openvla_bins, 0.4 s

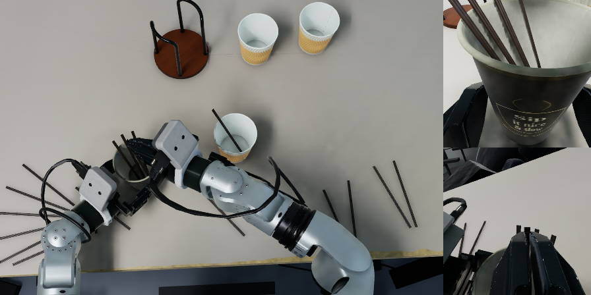R -134 -4 856, -87 -37 32, 48 -78 41, 3. L -139 39 935, 63 -61 48, 76 62 -22, 61. Camera 939, 0 -32 -95

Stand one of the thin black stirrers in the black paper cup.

128 128 128 128 128 128 0 128 128 128 128 128 128 181
